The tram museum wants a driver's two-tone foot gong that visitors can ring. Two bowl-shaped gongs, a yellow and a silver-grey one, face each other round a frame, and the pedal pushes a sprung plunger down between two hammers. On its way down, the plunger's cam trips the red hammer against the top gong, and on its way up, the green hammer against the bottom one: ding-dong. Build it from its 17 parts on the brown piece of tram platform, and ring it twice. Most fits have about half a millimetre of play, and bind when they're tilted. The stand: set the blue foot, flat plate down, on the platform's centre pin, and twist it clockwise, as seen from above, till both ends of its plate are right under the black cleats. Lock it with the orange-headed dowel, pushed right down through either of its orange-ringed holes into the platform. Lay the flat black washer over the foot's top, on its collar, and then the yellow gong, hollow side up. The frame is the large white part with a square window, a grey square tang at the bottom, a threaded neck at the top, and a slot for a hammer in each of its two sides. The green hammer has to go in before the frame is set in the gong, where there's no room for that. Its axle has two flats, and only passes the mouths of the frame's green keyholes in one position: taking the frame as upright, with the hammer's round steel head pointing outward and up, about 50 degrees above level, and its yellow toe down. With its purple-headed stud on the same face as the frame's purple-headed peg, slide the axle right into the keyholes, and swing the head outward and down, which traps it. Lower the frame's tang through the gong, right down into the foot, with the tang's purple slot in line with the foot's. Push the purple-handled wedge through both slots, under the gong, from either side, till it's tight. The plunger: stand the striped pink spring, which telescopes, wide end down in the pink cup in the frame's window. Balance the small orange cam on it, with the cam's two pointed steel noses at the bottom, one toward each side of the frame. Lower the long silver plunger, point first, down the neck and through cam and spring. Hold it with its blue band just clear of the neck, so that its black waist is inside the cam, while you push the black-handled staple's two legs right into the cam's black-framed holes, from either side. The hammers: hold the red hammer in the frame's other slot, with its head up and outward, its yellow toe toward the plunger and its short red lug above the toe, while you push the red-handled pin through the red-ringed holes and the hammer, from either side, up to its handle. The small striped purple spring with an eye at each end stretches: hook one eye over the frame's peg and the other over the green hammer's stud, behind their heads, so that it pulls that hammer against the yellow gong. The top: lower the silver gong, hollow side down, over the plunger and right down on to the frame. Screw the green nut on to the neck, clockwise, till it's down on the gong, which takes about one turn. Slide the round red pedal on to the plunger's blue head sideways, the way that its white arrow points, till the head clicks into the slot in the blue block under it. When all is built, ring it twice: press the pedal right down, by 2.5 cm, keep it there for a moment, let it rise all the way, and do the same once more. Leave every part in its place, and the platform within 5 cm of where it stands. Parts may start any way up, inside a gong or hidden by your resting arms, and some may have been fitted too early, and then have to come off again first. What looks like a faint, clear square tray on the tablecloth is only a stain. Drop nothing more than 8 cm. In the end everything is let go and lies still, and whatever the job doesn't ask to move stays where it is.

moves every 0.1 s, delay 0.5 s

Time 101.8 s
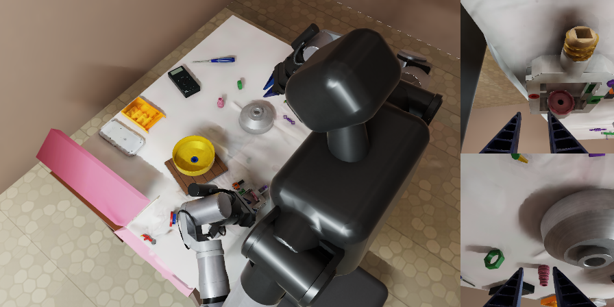C560 R536774468454589509489504401032e627704425 L519781359545583533440500580029e498730270

R535509501497508501500
R522506501498505501500e510504485
R519505501499504500500e507505487
R519505501499503500500
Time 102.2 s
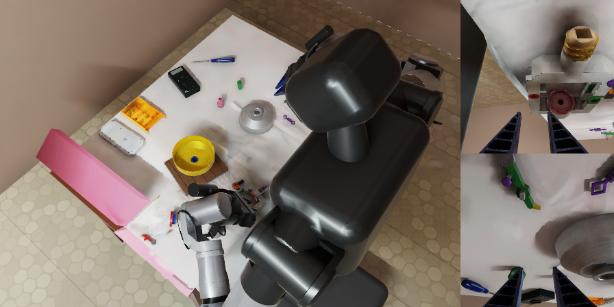C560 R547776471453587512475499403032e633703420 L519781359545583533440500580029e498730270

R518505500499503500500
R515504501
R512503500
R510503501499502500500
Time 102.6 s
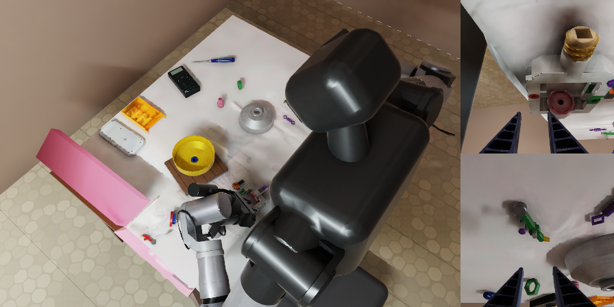C560 R558779471453587513467496406032e639703414 L519781359545583533440500580029e498730270

R508503501
R507502501
R507502500
R507502501500502501500
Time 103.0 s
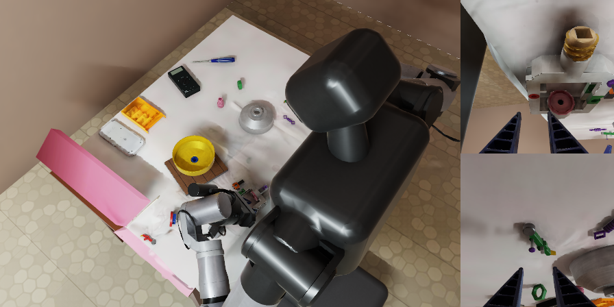C560 R563780471453587514465496406032e641703412 L519781359545583533440500580029e498730270

R507502501
R505502500
R503501500
hold
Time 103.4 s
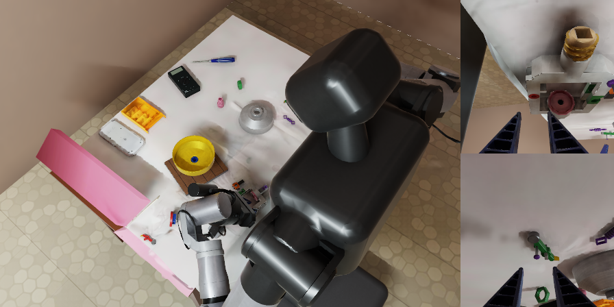C560 R566781471453587513464495407032e642703411 L519781359545583533440500580029e498730270

hold
hold
hold
R498507501
